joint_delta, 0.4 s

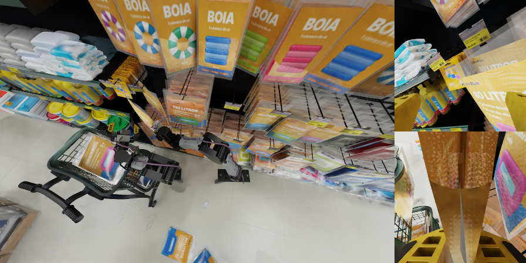R joints 66 122 77 22 13 6, 276 297 975, 58 72 -37, 78 -62 0, 16. L joints 74 62 18 78 68 -3, 209 407 1153, 98 5 21, 15 -86 -48, 92. Camera -90 7 1731, 43 2 -90, 3 -100 -1

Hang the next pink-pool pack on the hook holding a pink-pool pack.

R491517508591495507484 L501502500493497499501
